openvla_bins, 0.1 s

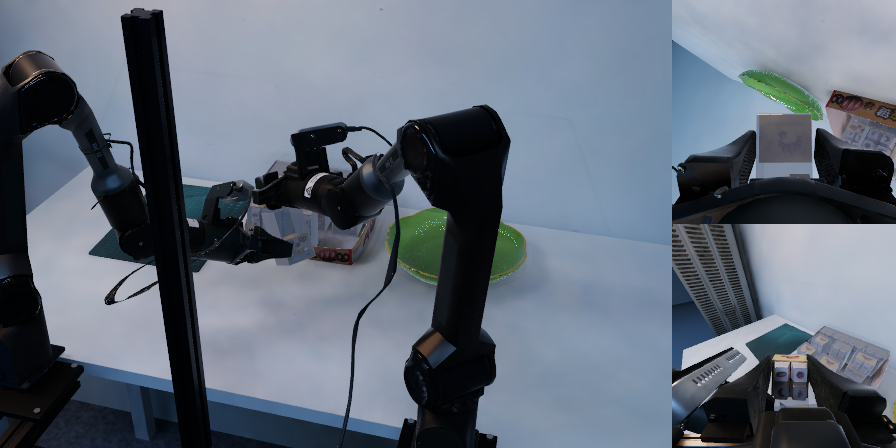R -93 -67 1241, -54 -16 83, 83 -22 50, 42. L -92 39 1254, 86 14 49, -50 4 86, 47. Camera 803, 0 -86 -52

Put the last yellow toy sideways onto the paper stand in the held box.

128 129 129 128 128 128 82 128 128 128 128 128 128 94
